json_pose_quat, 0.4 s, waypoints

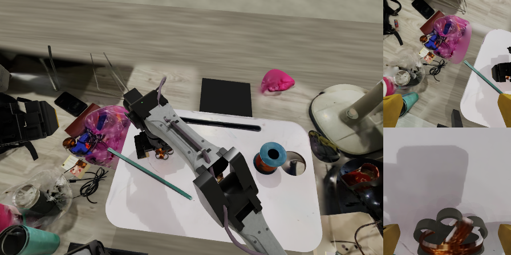R 330 136 15, -3 -2 -100, 39 -92 1, 93. L 239 356 312, 44 15 -89, 33 -94 1, 94. Camera 90 15 696, 43 5 -90, 12 -99 0
{"right": {"position": [0.330, 0.136, 0.015], "rotation": [0.008, 0.980, 0.201, -0.016], "gripper": 0.093}, "left": {"position": [0.239, 0.356, 0.312], "rotation": [0.036, -0.958, -0.163, -0.234], "gripper": 0.094}}

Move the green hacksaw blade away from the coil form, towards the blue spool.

{"right": {"position": [0.332, 0.138, 0.020], "rotation": [0.004, 0.980, 0.198, -0.010], "gripper": 0.094}, "left": {"rotation": [0.036, -0.957, -0.165, -0.234]}}
